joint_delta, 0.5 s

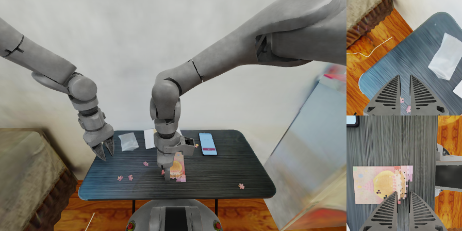R joints 38 -4 -122 -101 -80 58 -4, 221 35 20, 0 0 -100, -100 0 0, 31. L joints -68 35 174 -112 154 7 36, 286 304 59, 0 0 -100, 77 -64 0, 24. Base. Camera -112 23 576, 81 -2 -59, -1 -100 1

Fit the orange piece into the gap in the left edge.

R509498502494505502500501 L500500500500500500500499 B500500500
